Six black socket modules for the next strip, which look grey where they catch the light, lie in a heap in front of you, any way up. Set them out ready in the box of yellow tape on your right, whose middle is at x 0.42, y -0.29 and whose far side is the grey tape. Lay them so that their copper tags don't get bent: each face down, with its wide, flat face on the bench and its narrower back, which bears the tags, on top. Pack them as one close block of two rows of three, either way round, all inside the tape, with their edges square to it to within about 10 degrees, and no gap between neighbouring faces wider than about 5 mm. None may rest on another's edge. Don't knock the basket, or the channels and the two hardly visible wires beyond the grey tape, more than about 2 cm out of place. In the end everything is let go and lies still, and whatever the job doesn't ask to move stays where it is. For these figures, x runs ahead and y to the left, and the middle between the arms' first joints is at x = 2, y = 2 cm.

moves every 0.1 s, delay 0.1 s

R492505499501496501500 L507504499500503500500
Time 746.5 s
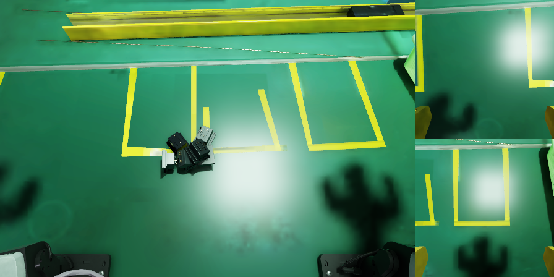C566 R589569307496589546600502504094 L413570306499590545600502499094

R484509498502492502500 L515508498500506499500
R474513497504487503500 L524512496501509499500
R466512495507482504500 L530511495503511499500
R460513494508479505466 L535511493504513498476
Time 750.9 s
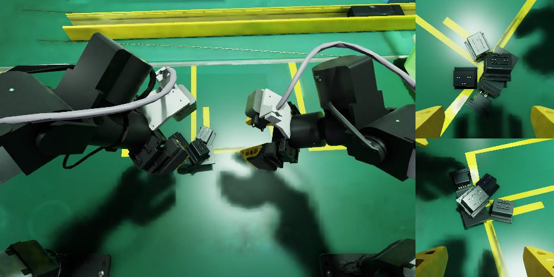C566 R517612298422561516521502598061 L481608296542587525560494420071

R498500498
hold
hold
hold
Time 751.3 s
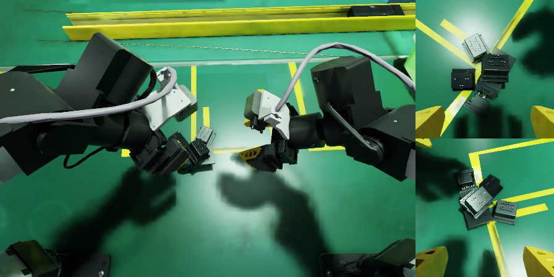C566 R516612298422561514520502598061 L482608296543587525559494420071

hold
R496497502494504496500 L495499499500498498500
R492495505488508492500 L490498498499497495500
R489489512485512489500 L484495498499495492500
R488481520486516489500 L481488500501493489500
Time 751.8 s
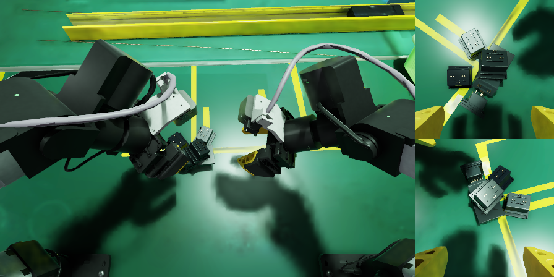C566 R515614295426567507520512597061 L481610294544587523559492420071

R489481522486517488500 L478485500502492487500
R490483521486518487500 L476486499501492486500
R490484521487517487493 L476487498500492485500
R490484520487517488493 L477487497500492485500
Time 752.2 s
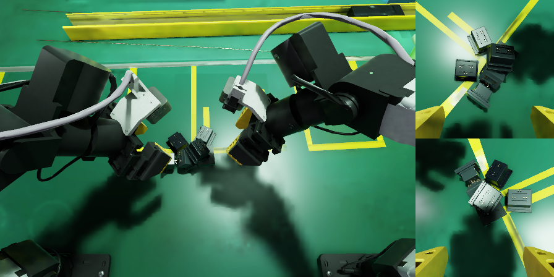C566 R511610297438578500534526590059 L473608294551581528565485425071

R490484520488517488500 L479488496500493485500
R490485519488516489500 L480488497500494486500
R490487518489516489500 L481488497500494486500
R490488517489515489500 L482488496500495487500
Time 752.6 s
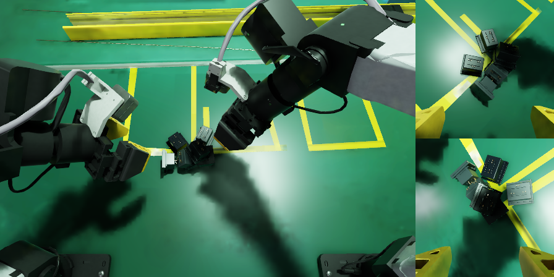C566 R507607300450586492549536579054 L466606293559574533569475432071

R491490515489515489500 L483489495501496488500
R490491514489514489500 L484489495501496488500
R491495512489515488500 L484491494500496489500
R490499511488515488500 L485491494500497489500
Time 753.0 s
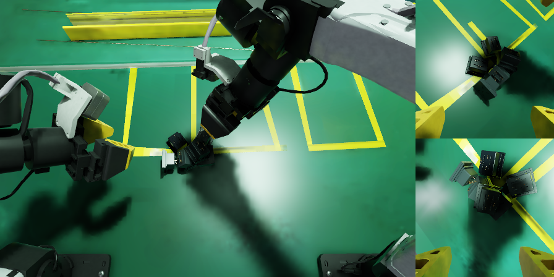C566 R504606302460590482563541566054 L460604293565566538570468437071

R492504509492512491500 L489492495500498491500
R494507508497509494500 L493493495501499492500
R497505505500506496500 L495493495501499494500
R497504505501505497500 L495494495500499495500
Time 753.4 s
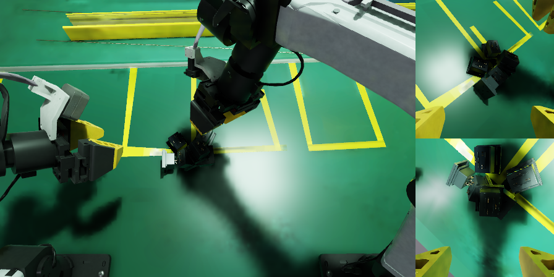C566 R502608302466591475572542556054 L456603293569561540570462439071

R498505505501504497500 L495495496500499496500
R498508505501504497500 L495495497501499497500
R499510504500503497500 L495496497501499497500
R500509503500503496500 L496496497500499497500
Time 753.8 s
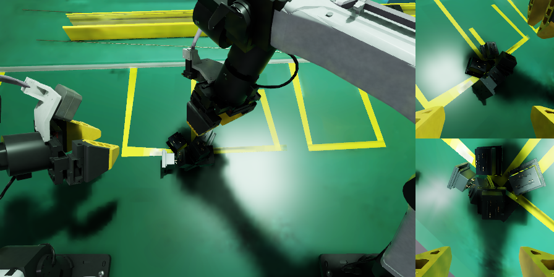C566 R500609302466591476573542554054 L455602292570559541569459440071

R502509503500503496500 L497497497
R502507503500502497500 L498497498
R503505504501502497500 L498497498
R503505503501502497500 L497497498
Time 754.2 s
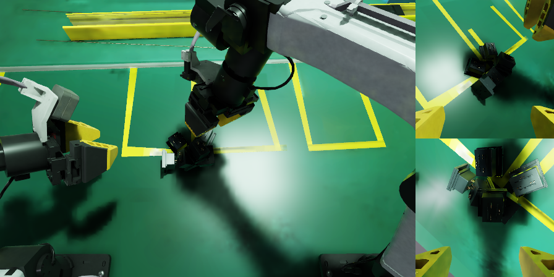C566 R500610302466591475574542553054 L455602292571558541568458440071

R503505503501502497500 L498497499
R503505503501502497500 L499497500
R502504502 L500498500
R501502502
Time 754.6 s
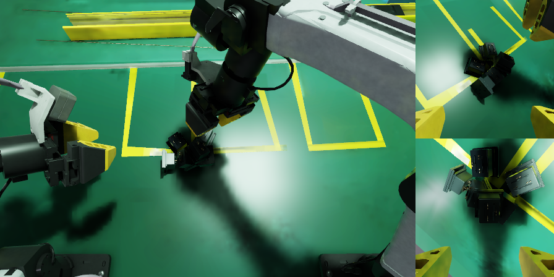C566 R500611302468592476575540552054 L454601291571557541568458440071

hold
hold
hold
hold
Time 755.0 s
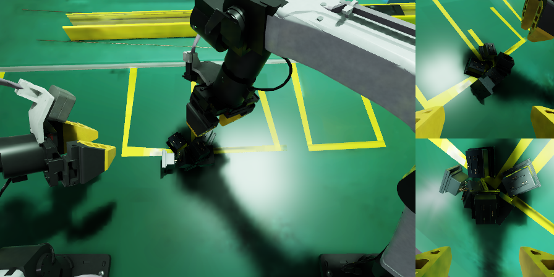C566 R500611303468592477576539552054 L454601291571557541568458440071

R497506498
R494514496501500501500
R494521493
R495521491500500501500
R495518493
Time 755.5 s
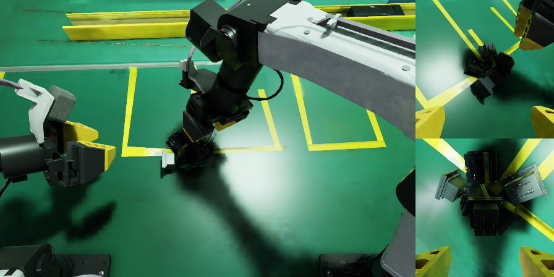C566 R498617302468592478575539553054 L454601291571557541568458440071

R496515493
R497506495
R497505496
R497506497
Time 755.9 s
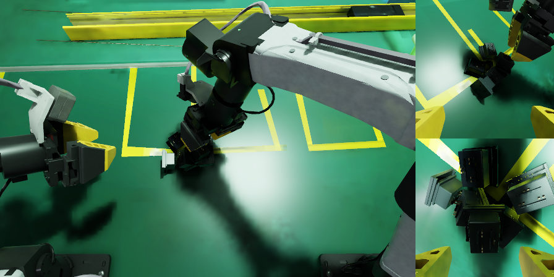C566 R496623300467592478575540553054 L454601291571557541568458440071

R498506497
R498507496
R498507497
R498508497
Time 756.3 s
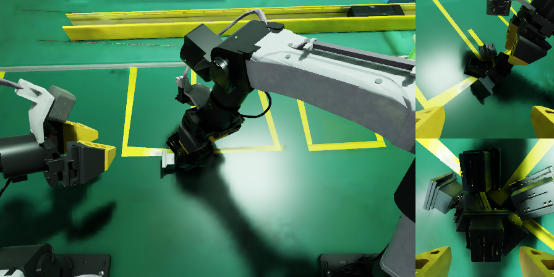C566 R495625300466592479575540553054 L454601291571557541568458440071

R499509497
R498509497
R499507497
R500505498
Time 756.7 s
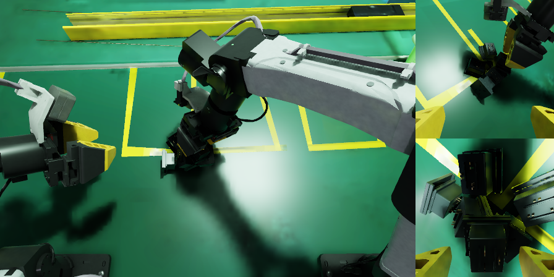C566 R494628299466592478575540553054 L454601291571557541568458440071

R501503499
R501502499
R502502499
R501502499
hold
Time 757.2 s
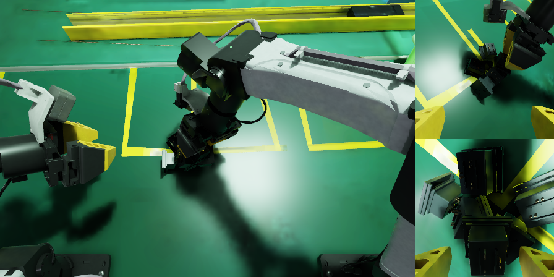C566 R494628299467592478575540553054 L454601291571557541568458440071

hold
hold
R501500500500500500460
R500500500500500500460
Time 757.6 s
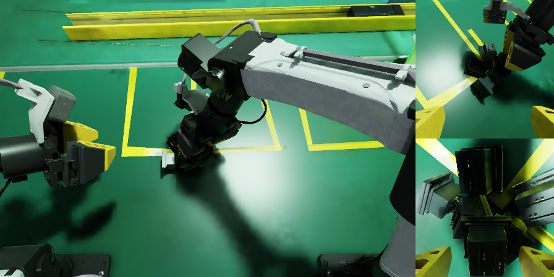C566 R494628299467592478575540553043 L454601291571557541568458440071

R500500500500500500468
R500500500500500500474
R500500500500500500474
R500500501501500500474
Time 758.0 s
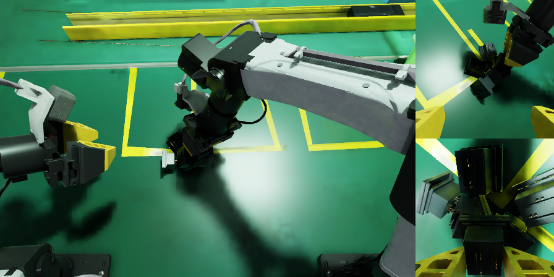C566 R494628299467592478575540553027 L454601291571557541568458440071

R501491501
R502482501
R503469502
R501456506502501501490
R508453516505504501490
R519456521506507500490
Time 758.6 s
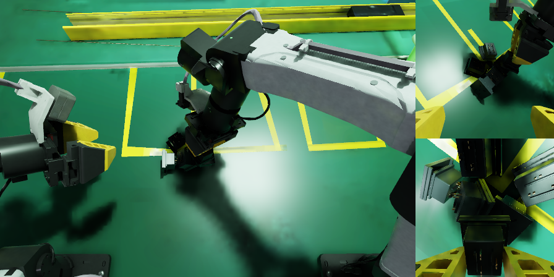C566 R496624297471592475577538551027 L454601291571557541568458440071

R519466518506507500490
R526467524508508501490
R531467524508508501490
R527469520507506501490
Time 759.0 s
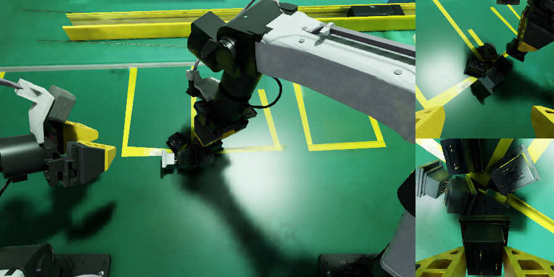C566 R503620301474594477582534547027 L454601291571557541568458440071

R531474520507505500490
R534478519506504499490
R530479517506503500490
R534479518506504500490
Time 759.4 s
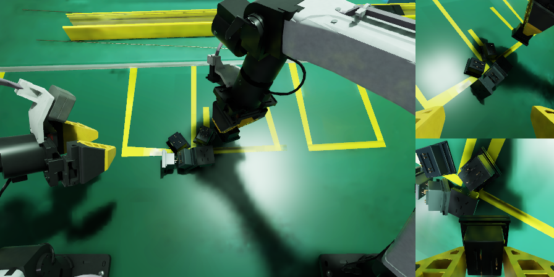C566 R512617307475595481586531541027 L454601291571557541568458440071

R537481517506504499490
R532482513505503499490
R535484514505503498490
R537485514505503498490
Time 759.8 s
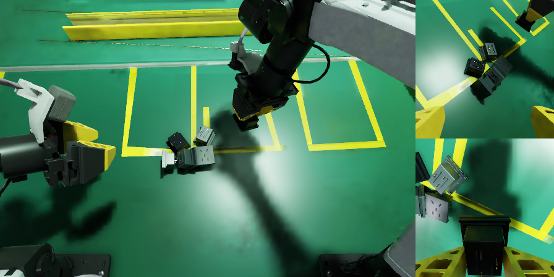C566 R521616312477596484589527536027 L454601291571557541568458440071

R532485512505502499490
R536485513505502498490
R538486513505502498490
R532486511505502499490
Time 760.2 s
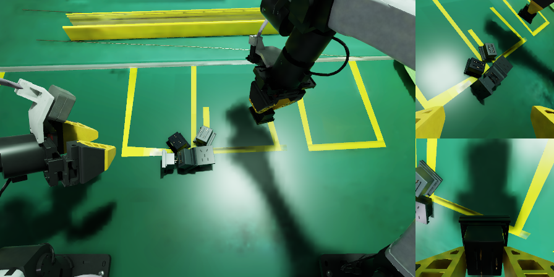C566 R531616317479597485591525533027 L454601291571557541568458440071

R535487513505503498490
R538487513505503497490
R533487511504502498490
R535488513504502497490
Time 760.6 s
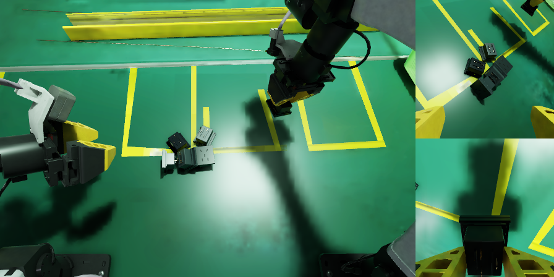C566 R543617322482598488594521527027 L454601291571557541568458440071

R537489516505502497490
R531489515505502498490
R534491518505503497490
R536493520505503497490
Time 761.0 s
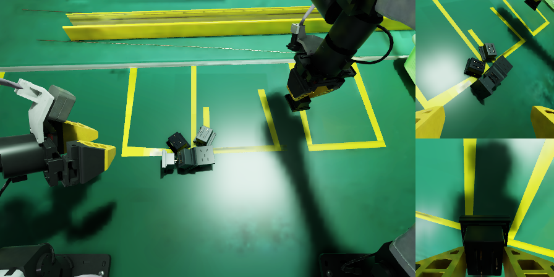C566 R551617324484598489595518524027 L454601291571557541568458440071

R530493518504502497490
R534496519503503496490
R536497520503503496490
R531496517503502497490
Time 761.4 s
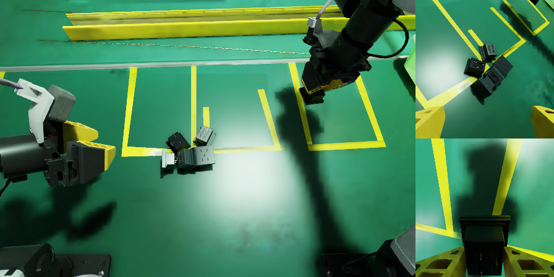C566 R560618329486599492597515520027 L454601291571557541568458440071

R533497517503503496490
R534498519503503496490
R539499521503504495490
R541501520503505495490
